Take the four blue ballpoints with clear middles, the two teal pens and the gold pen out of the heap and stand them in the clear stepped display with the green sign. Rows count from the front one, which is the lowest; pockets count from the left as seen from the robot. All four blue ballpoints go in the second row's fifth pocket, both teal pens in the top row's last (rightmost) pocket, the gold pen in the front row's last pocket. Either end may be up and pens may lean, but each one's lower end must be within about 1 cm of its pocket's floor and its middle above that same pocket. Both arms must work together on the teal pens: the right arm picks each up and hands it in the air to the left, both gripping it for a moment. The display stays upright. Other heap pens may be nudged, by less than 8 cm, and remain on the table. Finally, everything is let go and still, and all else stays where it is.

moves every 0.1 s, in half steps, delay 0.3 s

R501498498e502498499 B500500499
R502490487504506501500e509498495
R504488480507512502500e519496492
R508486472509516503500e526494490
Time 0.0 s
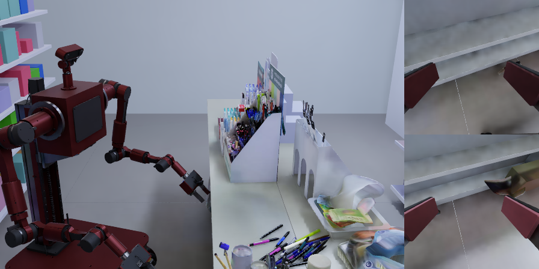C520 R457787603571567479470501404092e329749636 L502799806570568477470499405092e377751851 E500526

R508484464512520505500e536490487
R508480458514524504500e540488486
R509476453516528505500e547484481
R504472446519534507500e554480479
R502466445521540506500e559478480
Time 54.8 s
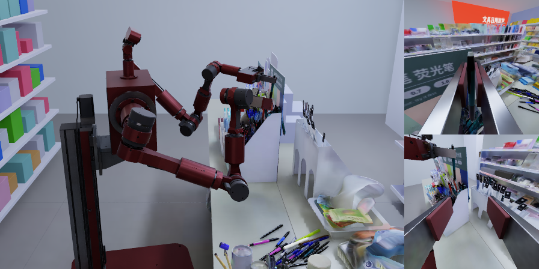C520 R561629690553531579583499445049e531679608 L581617745590512459459500409009e486681790 E500526

L504520501e490514498
L510572502e465550500
L514628503e434586503
L508654502e415598503
L498648500e414588500
L492600498e440556500
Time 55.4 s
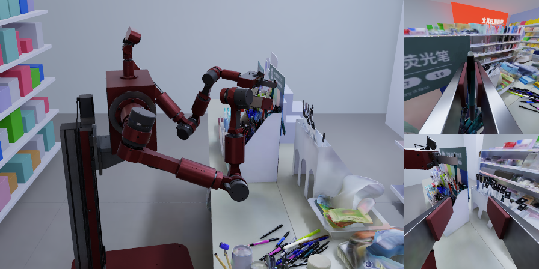C520 R561629690553531579583499445049e531679608 L583630745590510458458500409009e480689790 E500526

L494542499e475522500
L498510500
hold
hold
hold
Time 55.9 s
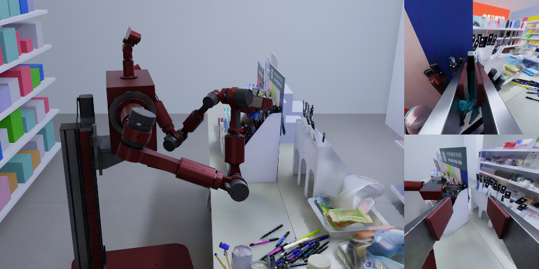C520 R561629690553531579583499445049e531679608 L583652745590512459458499409009e467703790 E500526

L500498500500500500522
L500498500500500500522
L500500500500500500505
hold
hold
hold
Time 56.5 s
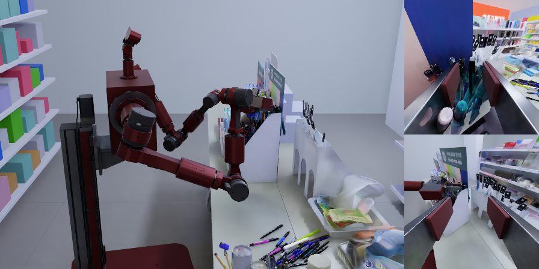C520 R561629690553531579583499445049e531679608 L583652745590512459458499409030e467703790 E500526

hold
L496494507500498502500e502498500
L488480526497498503500e509492512
L475460545497498505500e515484530
L461444563496498507500e524474545
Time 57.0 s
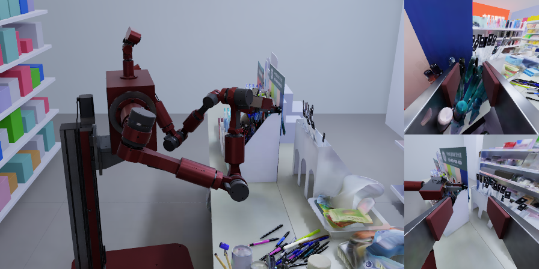C520 R561629690553531579583499445049e531679608 L582652745590512459459499409030e468702792 E500526

L446432574496500507500e526466553
L429430576498500508500e527462560
L415428575501500506500e528456564
L407434573505500505500e526452566
L404444566507500504500e525450561
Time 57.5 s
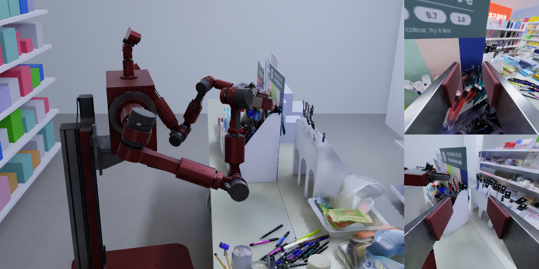C520 R561629690553531579583499445049e531679608 L569637761590517459459494409030e473696802 E500526

L408456559510498502500e518454554
L423468550510498502500e516458547
L440480537508498502500e511468533
L464490520e506482520
L488494507e500494508
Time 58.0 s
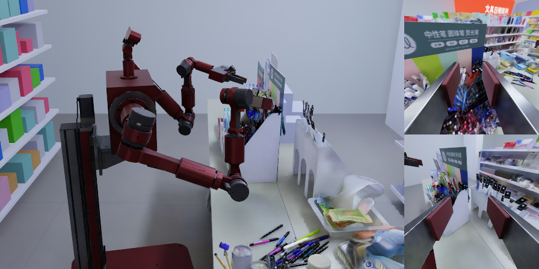C520 R561629690553531579583499445049e531679608 L545624778589523461460498408030e478686816 E500526

hold
hold
hold
hold
R505502495501502502500e498504500
